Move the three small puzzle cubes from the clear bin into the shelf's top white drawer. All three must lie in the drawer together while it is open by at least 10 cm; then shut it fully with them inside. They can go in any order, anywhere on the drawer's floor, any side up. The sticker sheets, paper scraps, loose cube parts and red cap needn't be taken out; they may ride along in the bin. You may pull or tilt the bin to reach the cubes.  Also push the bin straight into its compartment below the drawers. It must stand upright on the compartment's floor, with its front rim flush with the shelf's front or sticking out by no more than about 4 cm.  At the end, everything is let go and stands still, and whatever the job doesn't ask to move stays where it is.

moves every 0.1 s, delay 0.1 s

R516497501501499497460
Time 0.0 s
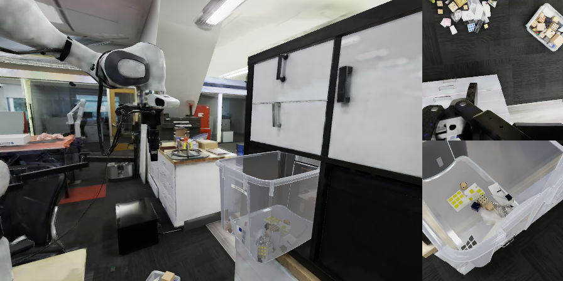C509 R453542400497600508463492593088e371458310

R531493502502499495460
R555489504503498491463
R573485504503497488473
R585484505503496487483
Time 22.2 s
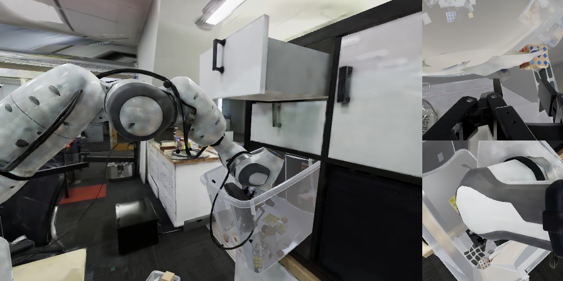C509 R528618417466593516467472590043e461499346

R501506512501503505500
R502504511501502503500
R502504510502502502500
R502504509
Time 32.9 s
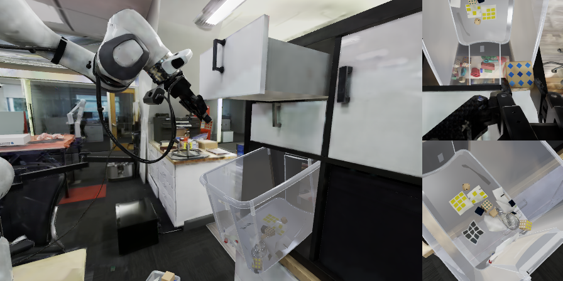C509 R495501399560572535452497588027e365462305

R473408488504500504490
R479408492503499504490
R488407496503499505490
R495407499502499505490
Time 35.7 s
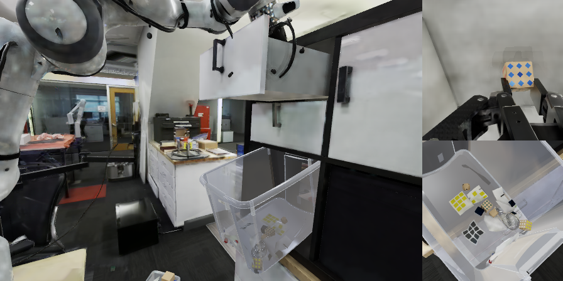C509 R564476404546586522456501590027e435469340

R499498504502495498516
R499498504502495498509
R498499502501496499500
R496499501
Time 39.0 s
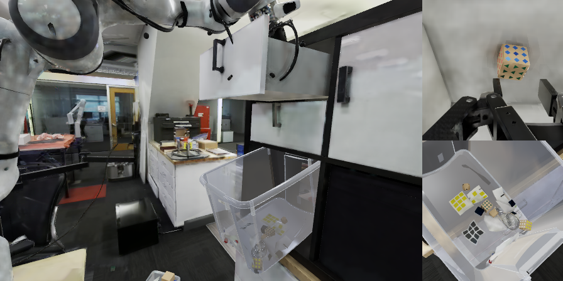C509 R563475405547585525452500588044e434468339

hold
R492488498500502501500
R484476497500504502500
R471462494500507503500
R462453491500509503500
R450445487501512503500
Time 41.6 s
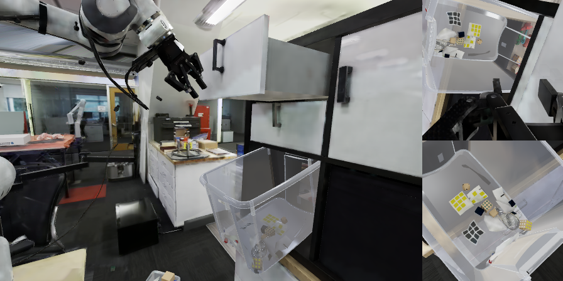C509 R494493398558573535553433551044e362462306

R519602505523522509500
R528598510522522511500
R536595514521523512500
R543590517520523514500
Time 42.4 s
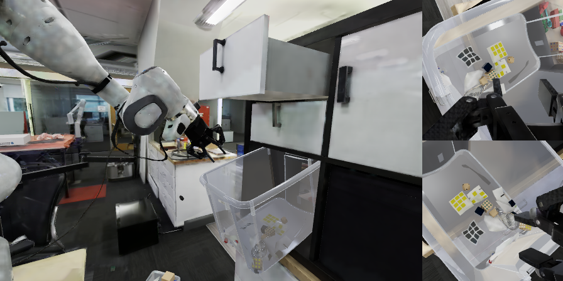C509 R513545407556573539581442493044e392456325

R564579522514526524500
R564582514507524524500
R561586506502522525500
R553583494490516527500
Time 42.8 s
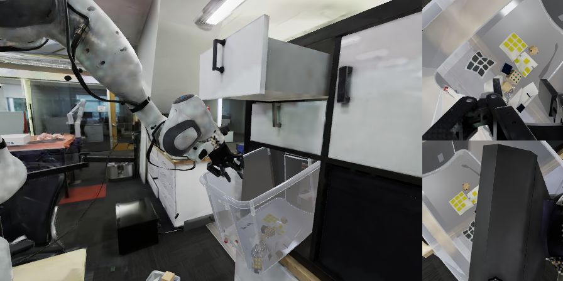C509 R530568411546582534588465467044e419461334

R545576488482511528500
R535566482475506527500
R527561477471503526500
R518559473471500522500
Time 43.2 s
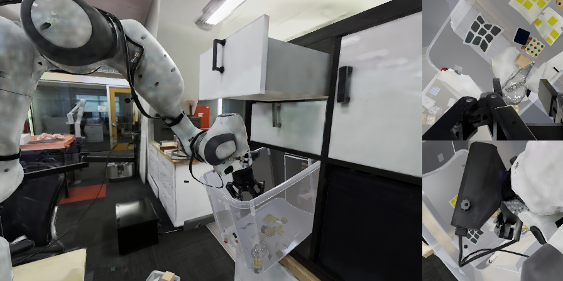C509 R541590405521597511592484464044e439472342

R513560472471499519500
R508555473474498515500
R505550475477498512500
R504538480482499508500
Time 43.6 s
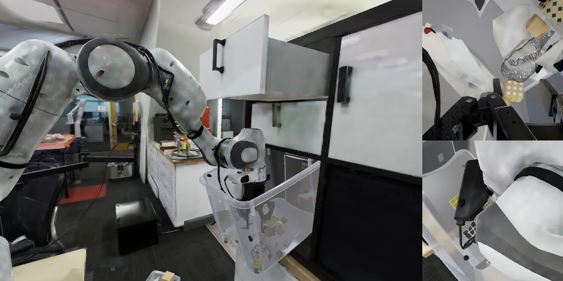C509 R543607396503599485595492469044e450485349

R503527484486499506500
R502514489491500504500e505518516
R501504493494500502500e500509511
R499498496496500501500
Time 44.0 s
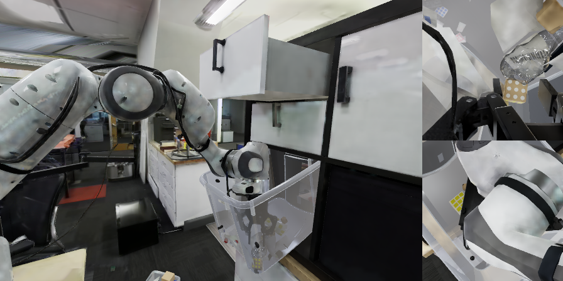C509 R544615392500597475595493470044e454493354

R496496499
R495496498
R494498497
R495499497
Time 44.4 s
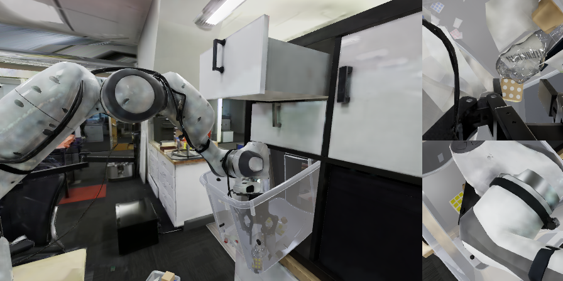C509 R544614392500596473595492471044e454494355

R495499499
R496499500
R497499500
R498499500
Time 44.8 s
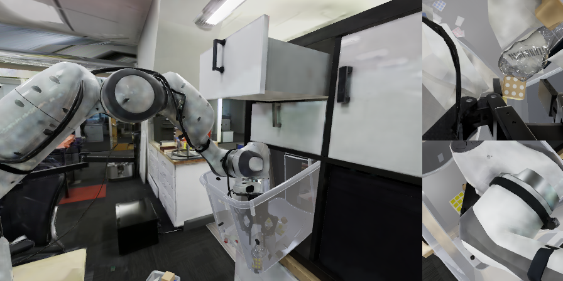C509 R544614392499596473595493470044e454494356

R499499499
R499499499
R499499499
hold
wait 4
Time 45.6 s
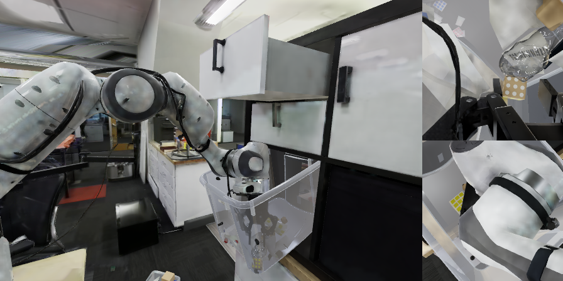C509 R544614392498596473595493470044e453494356

hold
hold
hold
hold
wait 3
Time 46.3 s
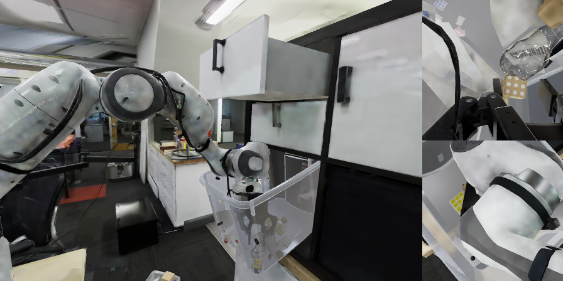C509 R543614392498596473595493470044e453494356

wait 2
R501507495498499502500
R500513491495499503500
R500520487492499505500
R502527486490499505500
R506529487489499504500
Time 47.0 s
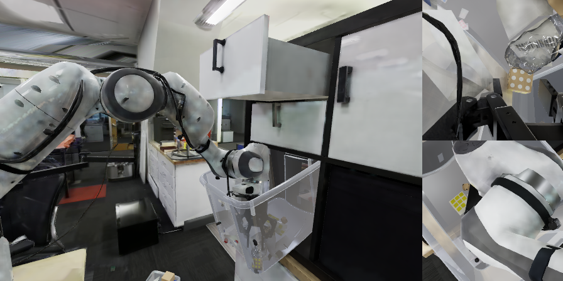C509 R540616388493595469596497471044e454495356

R509528490489498503500
R511524493490498501500
R511520494491498501500
R510516496493498500500
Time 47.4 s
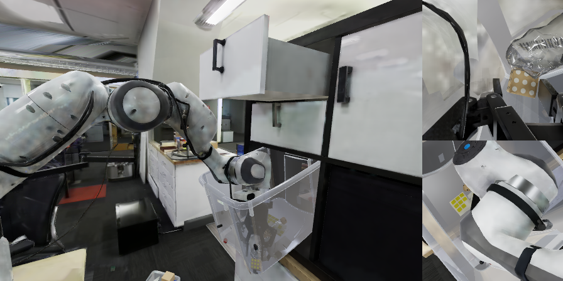C509 R540621385490592462596498471044e456500358

R509513497495499500500e504520511
R509511497496499499500e503517509
R507510499496499499500
R507509501497499500460
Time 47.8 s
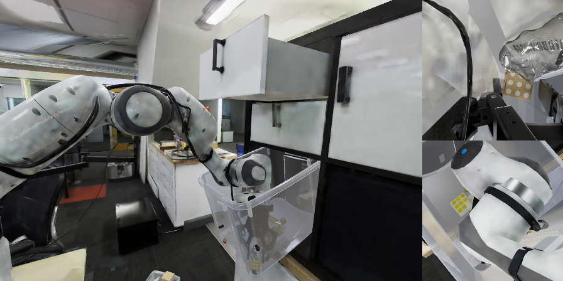C509 R541623384491591459596497472044e456502360

R507509502498499500460
R507508502499499500460
R506505502499500499470
R506505502500500499475
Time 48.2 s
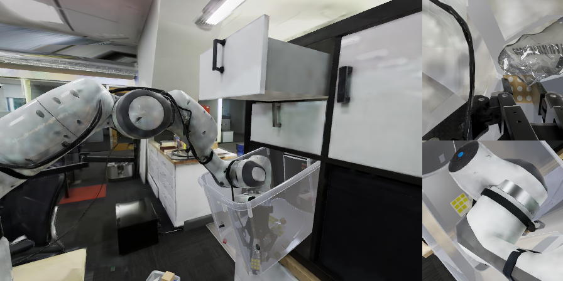C509 R541624384490590458596498472025e456504361

R505505502500500499476
R506497507504498498476
R507489512508496497476
R507474521514494496490
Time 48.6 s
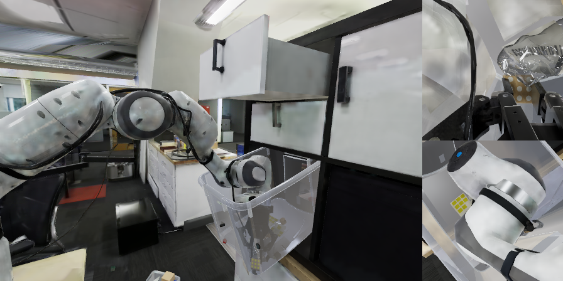C509 R542623384490590458596498473025e456503360

R506460528520492495490
R499446532524490496490
R491435532526488496490
R481434530525487496490
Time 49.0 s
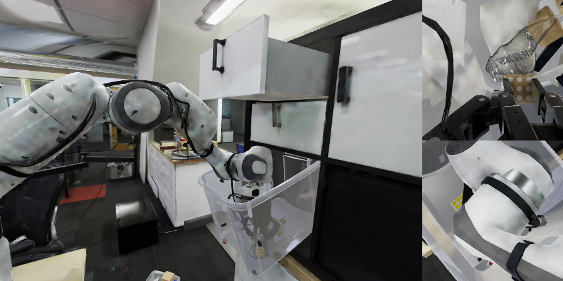C509 R547614395498597475598497482025e454496357

R473437528523487495490
R467447524519488495490
R464456520516488494490
R466466515513490495490
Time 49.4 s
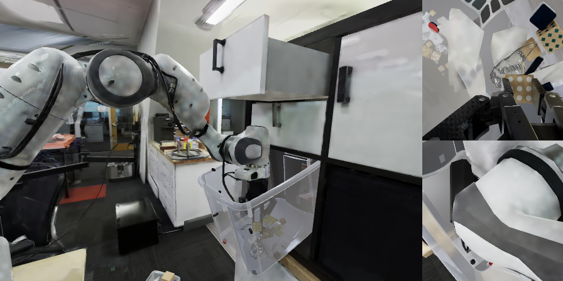C509 R544598405505600495600495494025e448484350

R469473510510492495490
R476481503507495497490e475474488
R481486499505497497490
R486490497503499498490
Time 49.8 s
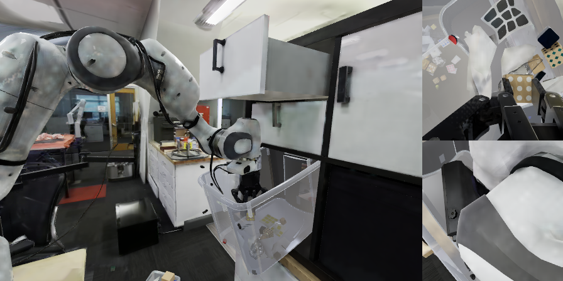C509 R539594408507600503600493500025e443478348

R488491497
R490491497
R490491498
R490492497
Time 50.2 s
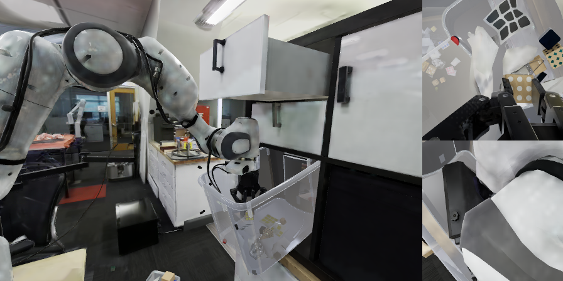C509 R539593408509600505600491500025e442476347

R490495496
R493499496
R496502498
R499504499
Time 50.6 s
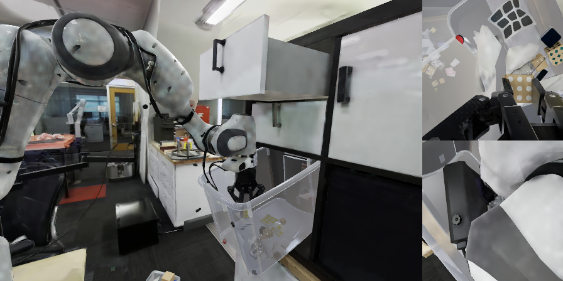C509 R536591407509599505600491500025e439474346

R502504501
R503502502
R503501502
R503501502
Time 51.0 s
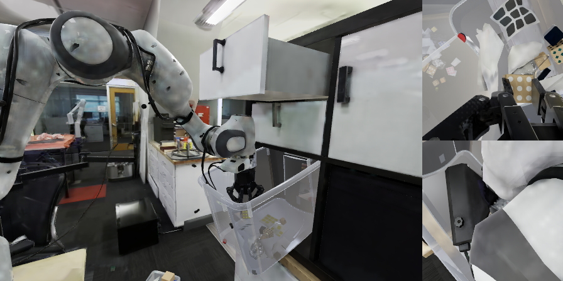C509 R536591407509599505600491500025e439474346

R503501502
R503501502
R503501502
R503501502
R503501502
R502502502
R502502502
R501502501
hold
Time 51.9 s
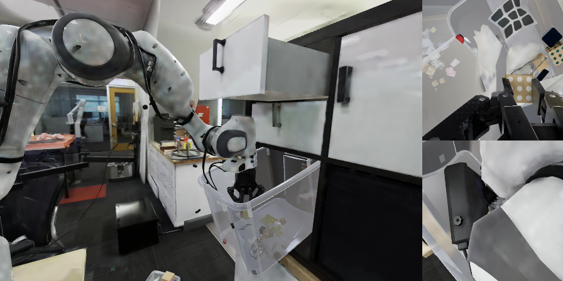C509 R536592407509599505600491500025e440474346

hold
hold
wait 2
R498493504505502495490
R497487509510504490490
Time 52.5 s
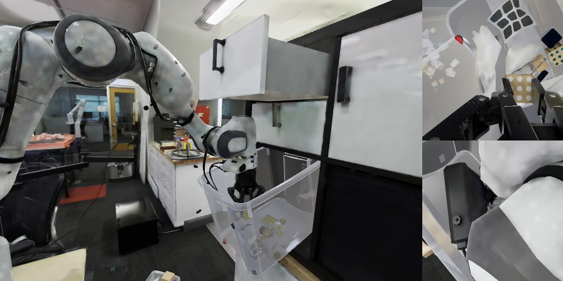C509 R537592408510599506599490500025e439474346

R492474514517506482490
R483464515521508478490
R467442509522506475490
R455425502521502475490
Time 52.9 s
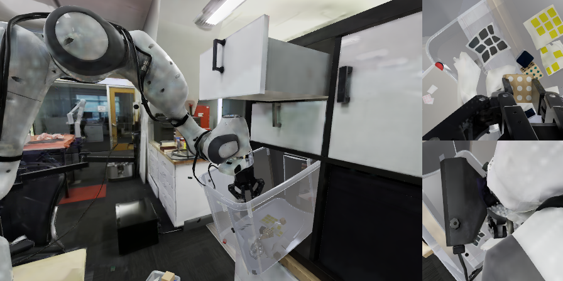C509 R540584416531592524595470492025e433470343

R441413490514495476490
R433409479508490477490
R428410468500485478490
R427413462495483479490
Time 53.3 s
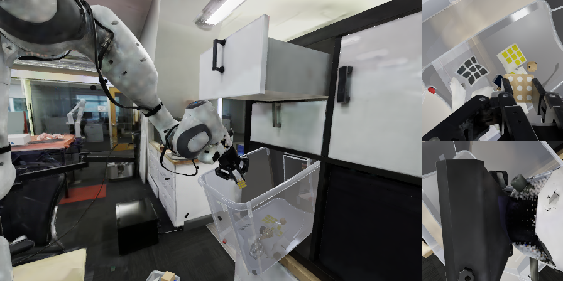C509 R528559417549578538586449494025e415460334

R427417460490482480490
R428420460489482481490
R429421461486482483490
R432421461484482483490
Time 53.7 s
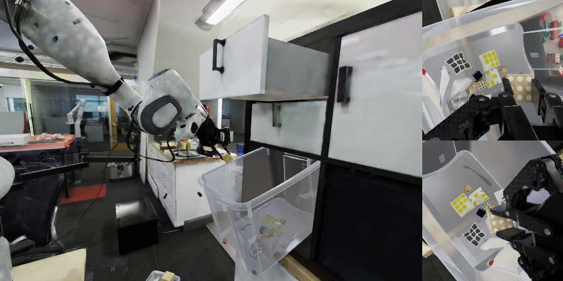C509 R511534410557571542573433514025e389456320

R438418462482482485490
R443416463481483485490
R451414466480483487490
R458412470480484487490
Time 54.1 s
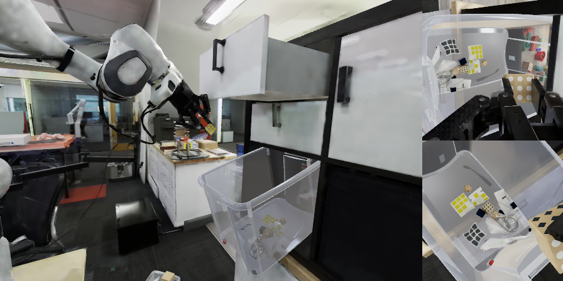C509 R496507403559569541558428538025e367461305

R469410476479484488490e472518477
R477409480478484489490e488509488
R487408485477484490490
R494407489476483490490
